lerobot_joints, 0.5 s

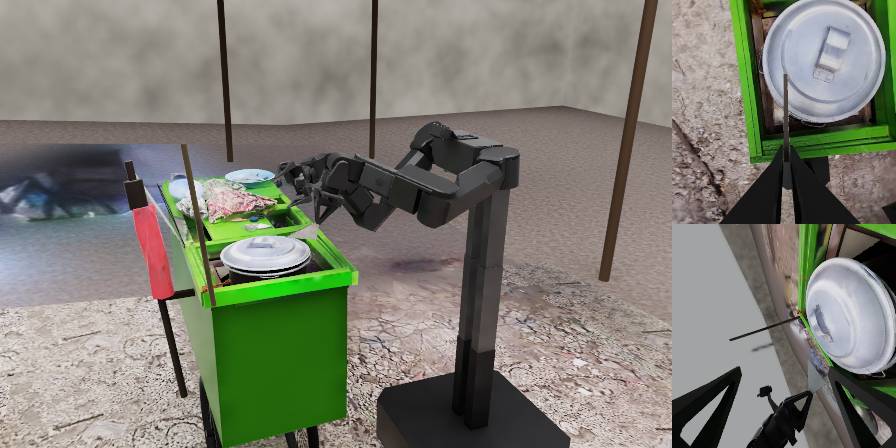R joints -51 -9 -4 -92 -91 -73 29, 618 -48 161, 77 61 -21, -35 12 -93, 100. L joints 86 -31 -73 85 71 46 -89, 574 166 132, 34 -5 -94, -10 -99 1, 7. Camera 1081 1683 702, -32 -88 -34, -94 35 0
{"right_j1.pos": -51.0, "right_j2.pos": -9.3, "right_j3.pos": -3.6, "right_j4.pos": -92.5, "right_j5.pos": -91.4, "right_j6.pos": -73.2, "right_j7.pos": 28.7, "right_grip.pos": 100, "left_j1.pos": 85.7, "left_j2.pos": -30.6, "left_j3.pos": -73.4, "left_j4.pos": 85.1, "left_j5.pos": 71.4, "left_j6.pos": 46.2, "left_j7.pos": -89.1, "left_grip.pos": 7}

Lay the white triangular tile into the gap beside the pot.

{"right_j1.pos": -50.8, "right_j2.pos": -8.1, "right_j3.pos": -2.6, "right_j4.pos": -92.4, "right_j5.pos": -97.0, "right_j6.pos": -73.3, "right_j7.pos": 24.5, "right_grip.pos": 100, "left_j1.pos": 90.7, "left_j2.pos": -31.7, "left_j3.pos": -83.5, "left_j4.pos": 74.8, "left_j5.pos": 82.6, "left_j6.pos": 41.0, "left_j7.pos": -87.7, "left_grip.pos": 1}
